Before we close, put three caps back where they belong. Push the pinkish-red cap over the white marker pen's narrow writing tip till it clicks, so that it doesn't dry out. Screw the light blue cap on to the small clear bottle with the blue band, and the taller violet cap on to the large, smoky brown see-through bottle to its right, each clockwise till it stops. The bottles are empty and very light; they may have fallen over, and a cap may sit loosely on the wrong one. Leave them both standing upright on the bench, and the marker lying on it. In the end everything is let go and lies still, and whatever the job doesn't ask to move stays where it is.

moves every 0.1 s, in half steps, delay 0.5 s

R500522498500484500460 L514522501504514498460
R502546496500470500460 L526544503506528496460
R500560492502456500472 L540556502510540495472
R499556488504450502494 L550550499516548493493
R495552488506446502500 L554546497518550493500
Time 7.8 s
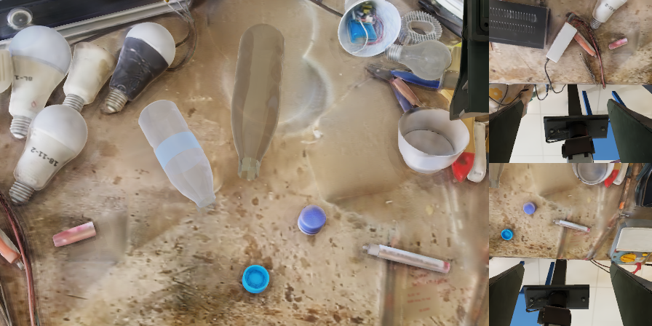C559 R566601330497588548600501505087 L431601322501590544600497505087

R493552490508444504500 L554548497518552491500
R494556492508442504500 L556550501516552491500
R494556492510442503500 L556552501516554491500
R494554494510442503500 L558550501518554491500
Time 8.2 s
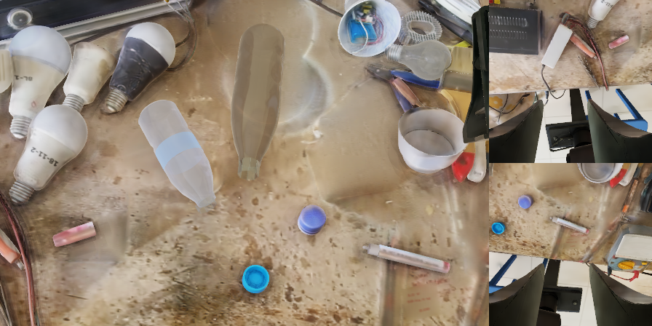C559 R567612329490589544598502520042 L435612323508589545600495491043

R494552494510442503500 L556548501520554491500
R494552496512442503500 L556546501520552491500
R494556498512442503500 L556548501520552491500
R494560500510442503500 L556548501518554491500
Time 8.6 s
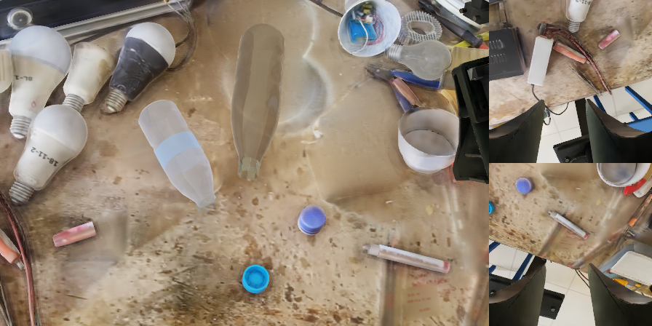C559 R568623327478590539590503544042 L441623323522586546595493468042

R496562500508444504500 L556548501517554489500
R498564500508444506500 L556548505519554489500
R498564500508444506500 L556554503517554489500
R498560502510448505500 L554554501513550489500
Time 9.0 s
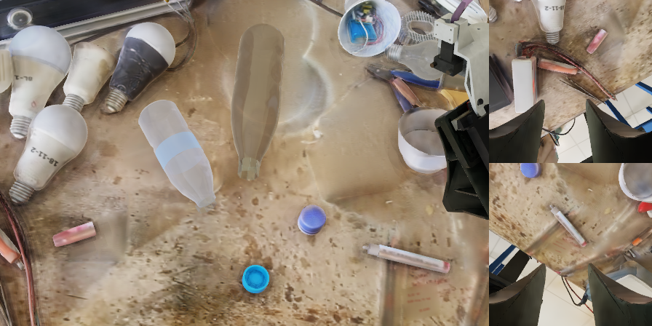C559 R568633325468589532575503566042 L448635324536583544584492447042

R496552502510452505500 L550548501511546489500
R496542502508460506500 L544536502511540489500
R496526504508472506500 L532520502510528491500
R496522504508478506500 L528514502510524491500
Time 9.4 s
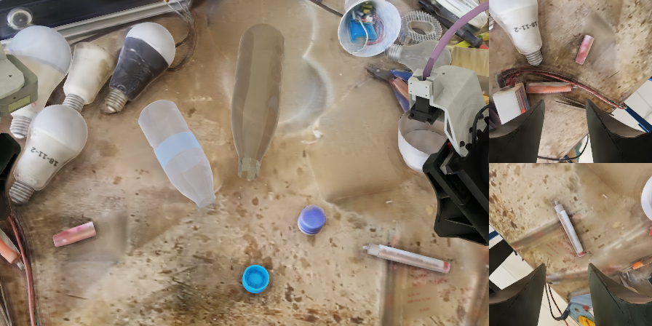C559 R568646323458589521552504585042 L456645324550578538566494425042

R496520504506482506500 L528514502510522491500
R496522502504484506500 L528516500508520492500
R496522502504486506500 L526516499506518492500
R498520500504486506500 L524512501506518492500
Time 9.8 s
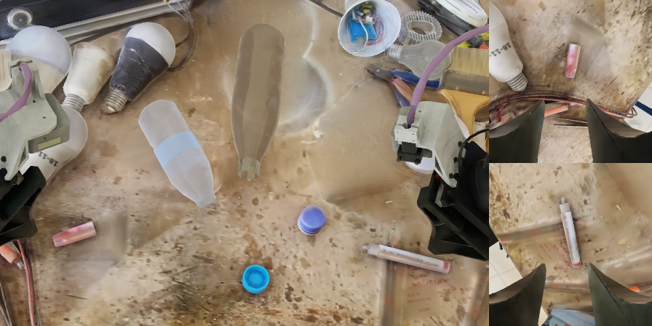C559 R569652323455588514535503594042 L460652324557576532553495415042

R498518500502488506500 L524512501506518492500
R496518500502488506500 L524512501506518494500
R496516500502490506500 L522510501506514494500
R496510502502494506500 L520504501506512494500
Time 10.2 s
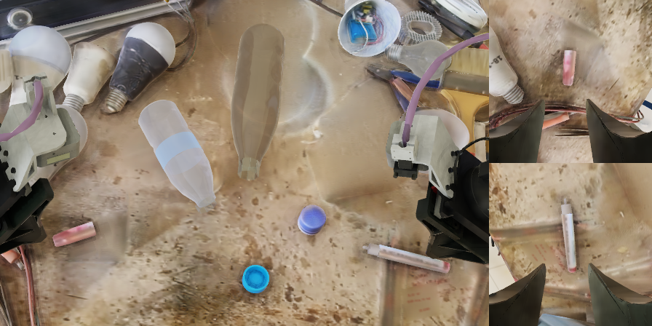C559 R569655323454588511528503596042 L462655324560574530548497412042

R496506502502496504500 L516500499504508494500
R498504502 L514498499502506494500
R498504502 L514498499502506494500
R498504502 L514498499502506492500
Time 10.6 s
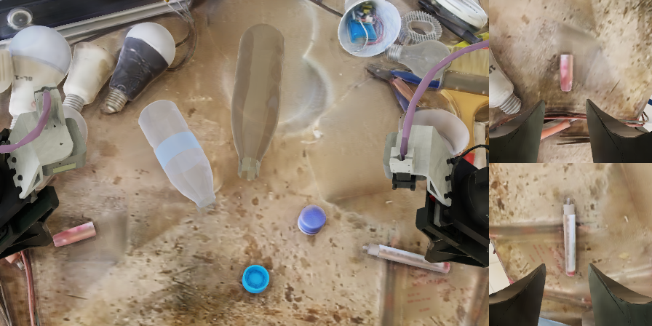C559 R569658322452588508521503598042 L463657324562573527542498409042

R496502502 L512498501502504494500
L508498500
L504498500
hold
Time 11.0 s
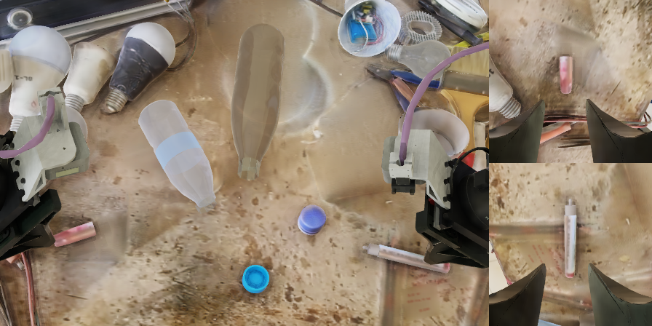C559 R569658322452588508520502598042 L464657324563573527541498409042

hold
hold
hold
R494520502500502500500 L504518506
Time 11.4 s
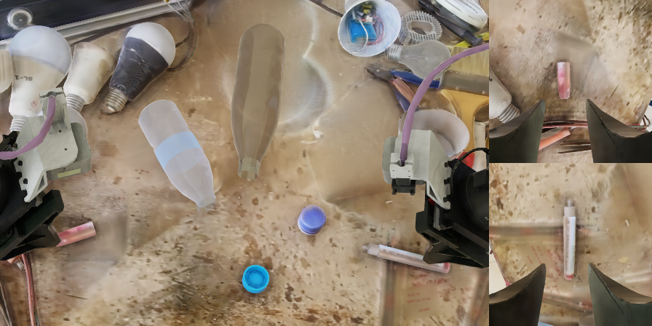C559 R568658323451587508520502598042 L465657324565571526539498408042

R488538505 L511536509
R486532499 L510536501496496500500
R484530495496504502500 L510536497492494500500
R482526501 L506530502496494500500
R480528499 L506532502494494502500
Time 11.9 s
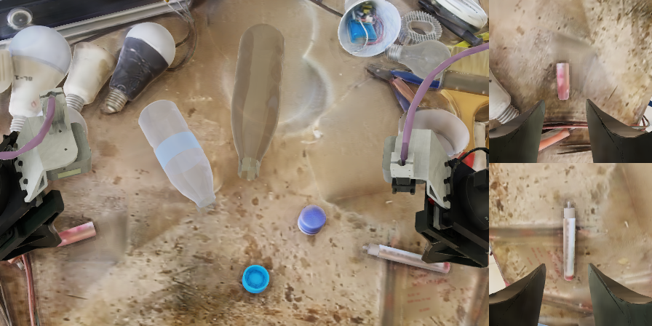C559 R568659323451587509520500598042 L465657325565571527539499408042

R482518499494502502500 L502526498492494502500
R484516497494502500500 L500522500494494502500
R486514501 L498520500496494502500
R486516499 L500522498494494504500
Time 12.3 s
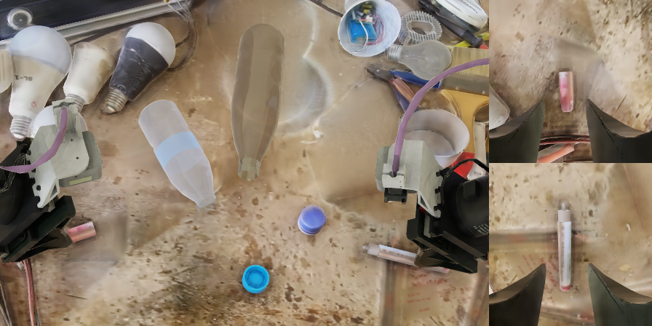C559 R568665324451587511521499598042 L468663327566570527538501407042

R488516499 L500522498494494504500
R486516497 L500522502496494504500
R488514499 L498522500496494504500
R488510497 L496516498494494504500
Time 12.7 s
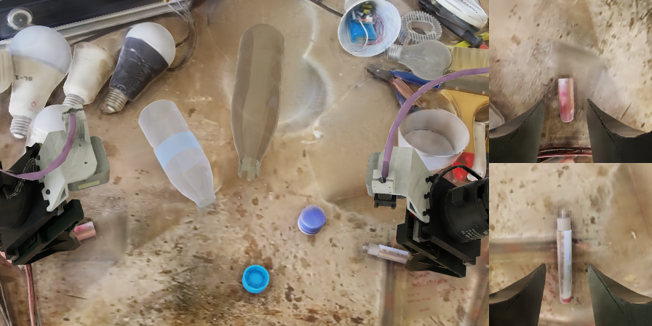C559 R567669324451587511522500598042 L469666327567569527538500408042

R490504499 L494512498494494504500
R492500498 L492508500496494504500
R492500498 L492506500496494504500
R492500500 L492506500496496504500
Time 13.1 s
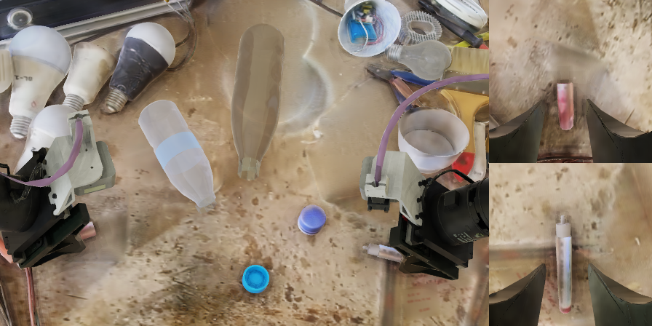C559 R566671324451587510522500598042 L470669327567569527538500407042

R492500500 L494506500496496504500
R496500500 L494504500
L496500502
hold
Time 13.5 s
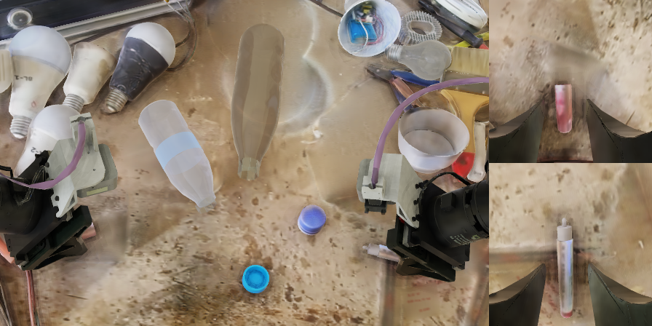C559 R565672324451587510522501598042 L470669327567570527538499408042

hold
hold
R502498500502500500460 L500498502500500500460
R502498500502500500460 L500498502502500500460
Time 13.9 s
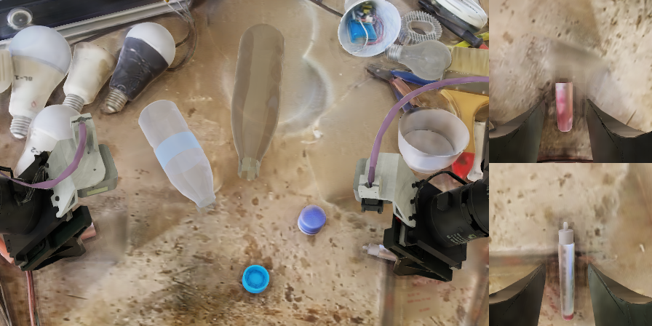C559 R565672324451587509522502598042 L470670327565571527540498408042

R502498500500500500479 L500498502502500500479
R502498500500500500486 L500498502502500500484
R502498500502500500486 L500498502502500500484
R502498500502500500486 L500498502502500500484
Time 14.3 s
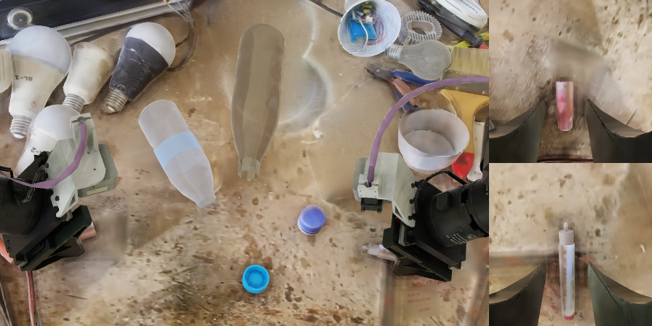C559 R564672324451587509522502597021 L470670327565571527540498408021

R500498500
R500498500
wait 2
R500482500 L502470502
R500464500 L502444500
R496448506 L528428502490502497490
R495438518508496500490 L553422513482504495490
R481440527514488503490 L573438510470504494490
R465446526516478507490 L578460504460504492490
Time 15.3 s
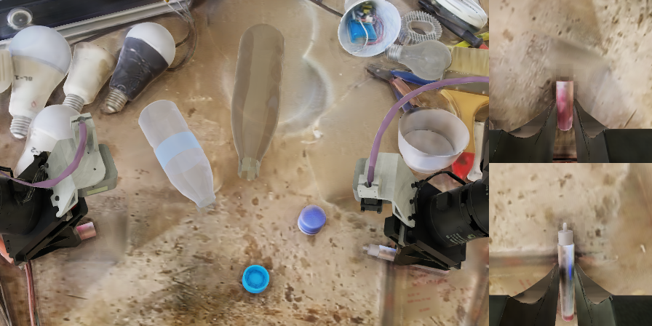C559 R564672324451587509522502597014 L469670326565572526540497408016

R467462522514480507490 L554482499468500494490
R463464524517478509490 L558482499467500492490
R457462524517476509490 L568474494461500490490
R465464524514480507490 L558478499471502490490
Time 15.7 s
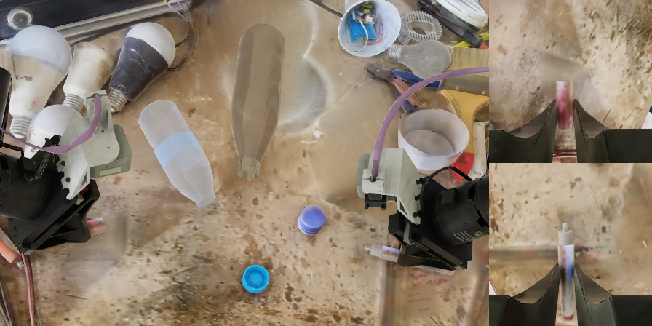C559 R563666322450586508521504598014 L476659326566574515537487408016

R461462524517478509490 L564476496467502490490
R455460523517476511490 L572470492459502490490
R463464522517480509490 L562476497469502490490
R461462524519480511490 L566476496467502488490
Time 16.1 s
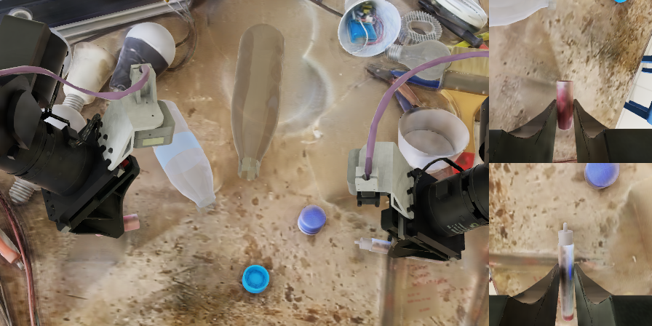C559 R557662323446584504509501600014 L487657325567575498534467412017

R455460523519476511490 L570470492459502488490
R461464520515480509490 L560476497469502488490
R461464520515480511490 L560478495469502488490
R463464520515480511490 L556474493467500490490
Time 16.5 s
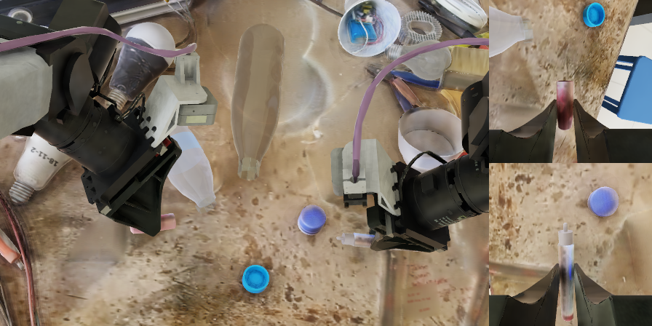C559 R552660323443582501500498600014 L496654325567572485532453418017

R461464520515480511490 L562476499467502488490
R471470518513486509490 L546484495475500489490
R483478515510492505490 L538488500483500491490
R489482515508494504490 L534486500486498493490
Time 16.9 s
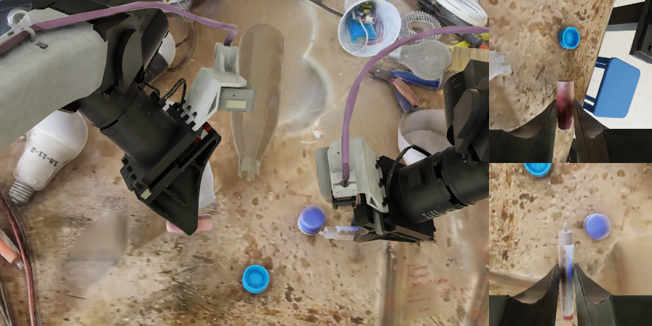C559 R547657324439580499491494599014 L504652323568567472530439427017

R491482513506496504490 L536488502488500493490
R491482515506496504490 L532492498486500493490
R491482515506496504490 L528494498486500493490
R493486510504498504490 L526494499488498495490
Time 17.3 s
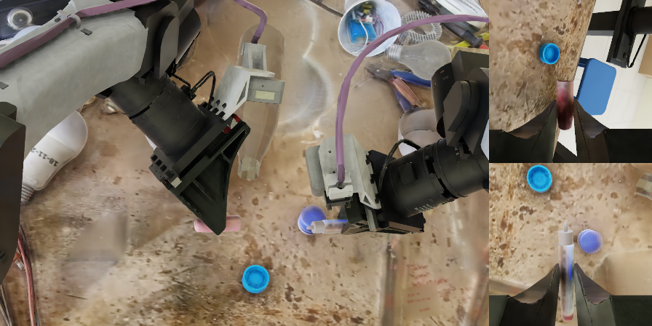C559 R543655325437578498484490598014 L511650323569562463528430434017

R496492504 L526494499488500495490
R498496502 L526492499488500495490
L520494499490500495490
L514496499492498494490
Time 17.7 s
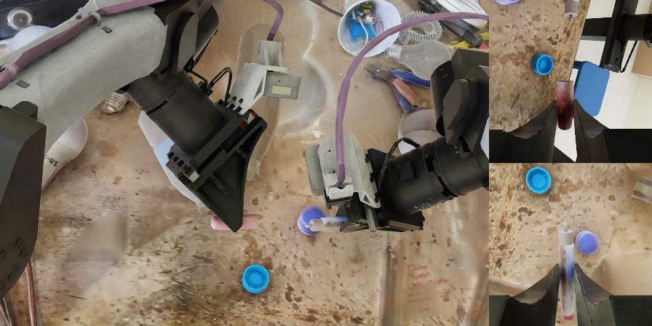C559 R542654326436577498483488598014 L515649323570560460527427437017

L510496499494498494490
L508496500494498494490
L506496498494500496490
L506496498494500496490
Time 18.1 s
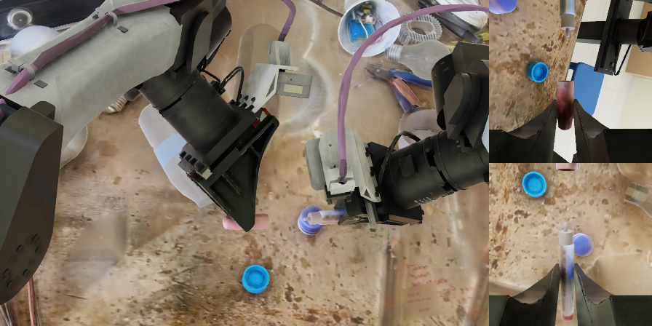C559 R542653327435576499483487598014 L518649323570558458526425439017

L506498502
L504498500
hold
hold
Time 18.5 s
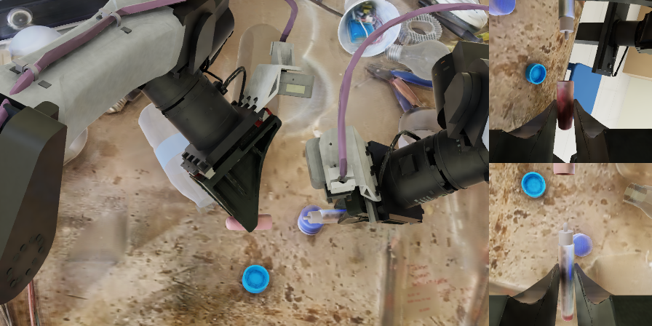C559 R542653327435576499483487598014 L519648323570557458526424440017

hold
hold
hold
hold
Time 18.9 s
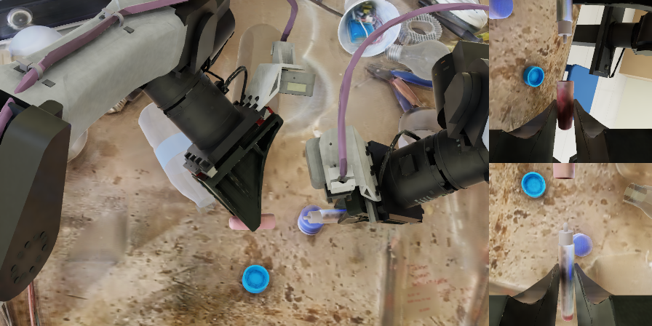C559 R542653327435576499483487598014 L520648323571556457525423442017

L510502501500498502490
L520500503500496504490
L518500501
L510502503
L502504506
L500504508
L498504508
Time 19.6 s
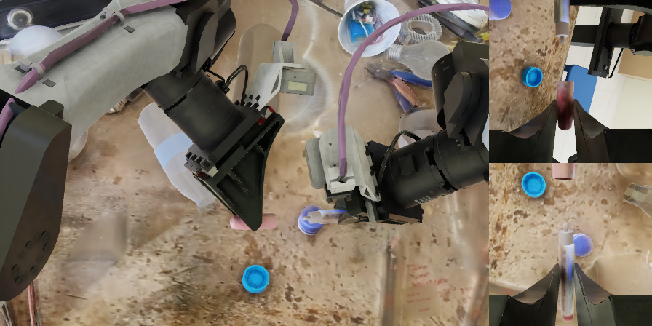C559 R542653327435576499483487598014 L521648323571555457526422442017

L498504508
L498504506
L498504504
L510506505
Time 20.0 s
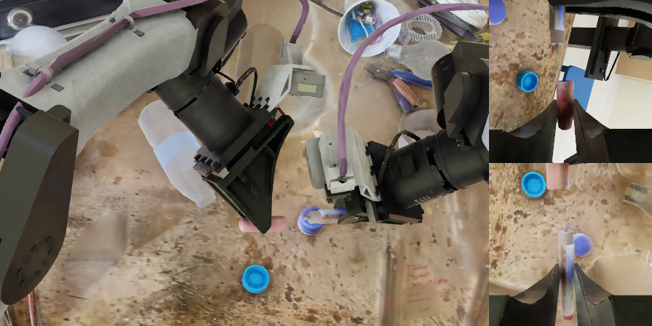C559 R542653327435576499483487598014 L522647323571556457527422444017

L524508507
L534508506
L536506500
L532502500
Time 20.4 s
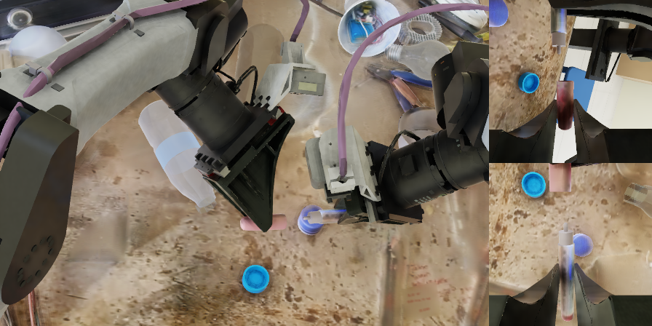C559 R542653327435576499483487598014 L522648323571556458527422443017

L520500499
L516500497
L516502497
L520502497
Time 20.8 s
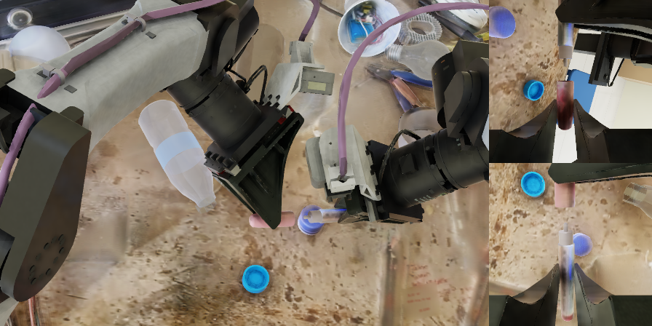C559 R542653327435576499483487598014 L526649325571557458527423442017

L520502499
L520502499
L514502497
L508500496
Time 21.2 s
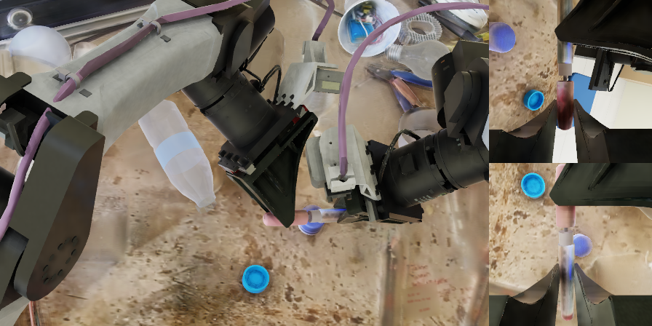C559 R542652327435576499483487598014 L529650326571557459528423442017

L504500494
L504500494
L504500494
L504500494
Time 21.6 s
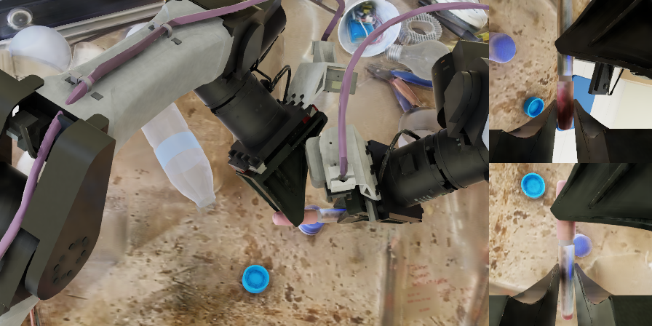C559 R542652327435576499483487598014 L532650326571557458528423442017

L504500494
L504500494
L502500494
L502500496
L502500496
L502500496
L502500496
L502498496
hold
L512502497500502494490
L522504499499502488490
L530506498499502484490
R494498498 L534506500499504480490
R486496499500500508490 L534504498497504480490
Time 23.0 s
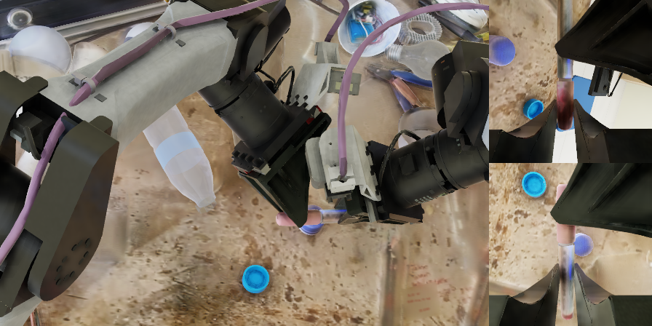C559 R542653327436576499483487598014 L532650326571557459528423442017

R482494499501498510490 L536502498497504480490
R476492497501498514490 L536500496499504480490
R470488496499498516490 L538500494499504480490
R464486494499498520490 L536498492499504480490
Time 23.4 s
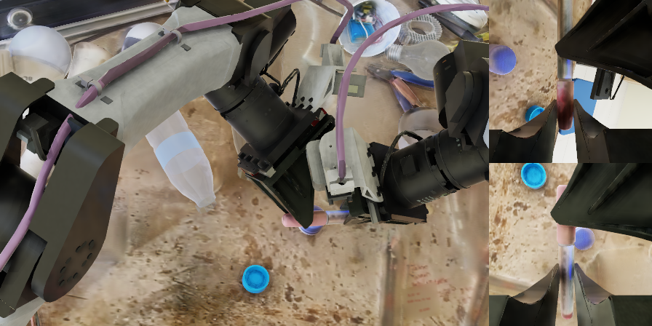C559 R545654327440580499482488598014 L535652326572555459525423441017

R460486494499498522490 L534496492499506482490
R454484493497498524490 L532494492499506482490
R452482493497498526490 L534494494499506482490
R452482495499498526490 L530492492501506484490
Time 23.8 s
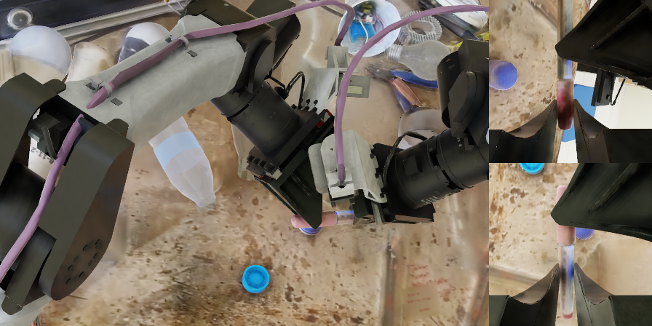C559 R547655328444583500482488598014 L538653327575551459521422441016

R450480495500498528490 L526492493501506486490
R446480493498498530490 L524490493503506488490
R446480493498498530490 L524490493503506488490
R446480493500498530490 L506486492502504496490
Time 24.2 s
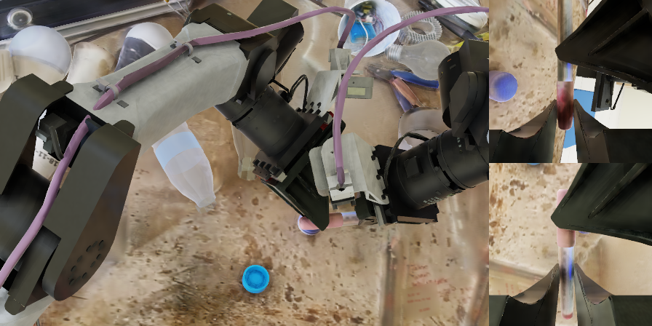C559 R549655328446584500482488598014 L540654327577548458518420443017

R446480493498498530490 L489482491502504504490
R446480493498498530490 L477478491503502510490
R452478503503498526490 L474476501509502512490
R460480508505498522490 L478478509515500509490
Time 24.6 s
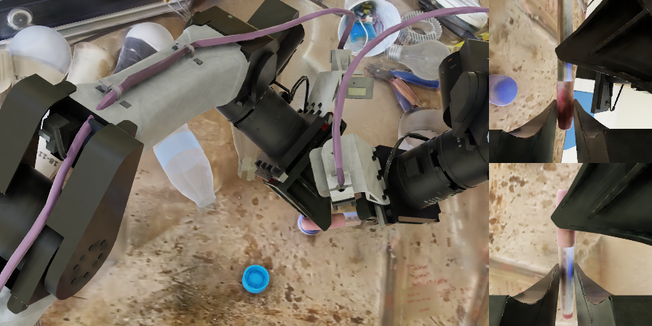C559 R549656327446584499482489598014 L540654326577547457519419444017

R472482508505500518490 L482478509516502507490
R478484509505500514490 L482480509516502507490
R482486507505500512490 L480480509516502507490
R488490507504500508490 L480482507516502505490
R494492506504500506490 L486484507516504503490
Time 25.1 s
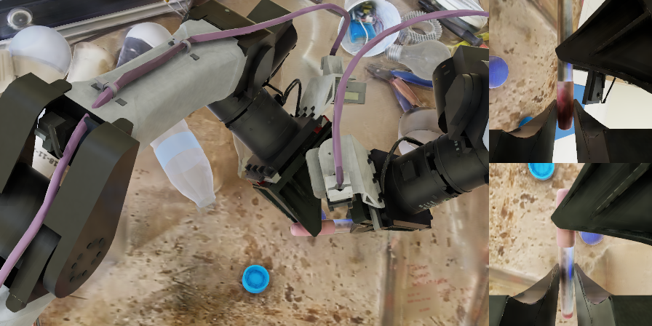C559 R545655325441581496482491598014 L536653325574550455524418449016

R498494506 L484486507516504501490
R502496506 L482486505516504499490
R504496506 L482488503516504499490
R506498504 L484490503514504499490
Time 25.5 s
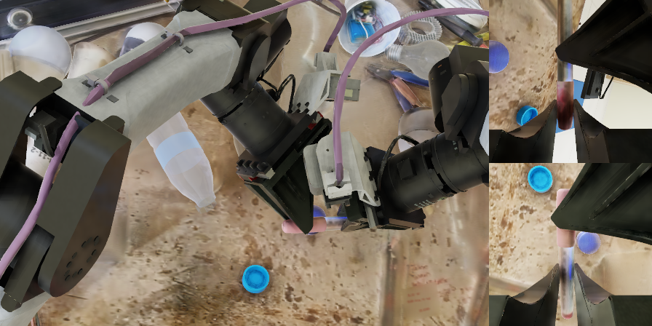C559 R542654325437578497482490598014 L534652325572553455528419449017

R508498504 L486490501512504497490
R510500503 L488492501512504497490
R508500504 L488492501512504497490
R510500503 L488492501512504497490
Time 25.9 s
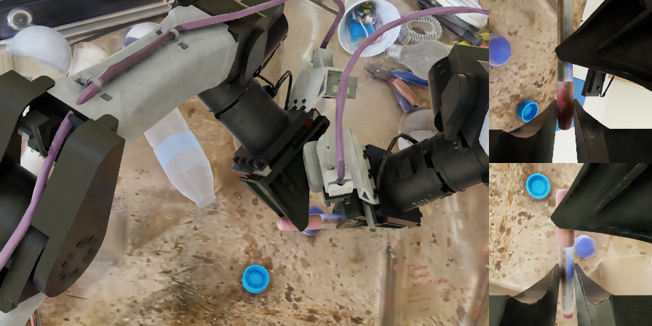C559 R541653326435576497482488598014 L532651325571555456529420448017

R510500501500502494490 L490492501510504499490
R512502503502502492490 L494494500506502500490
R514504503501500490490 L496494502
R514504501499500490490 L496494502
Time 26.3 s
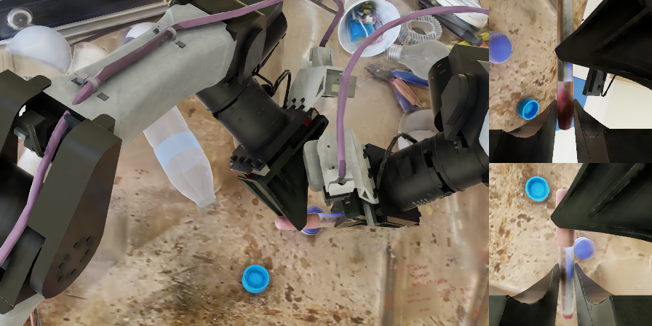C559 R541653326434575497482488598014 L532651325571556457529421446017

R514504503501500490490 L498496502
R514504503501500490490 L498496502
R514504501500500492490 L498496502
R514506501500500492490 L498496502
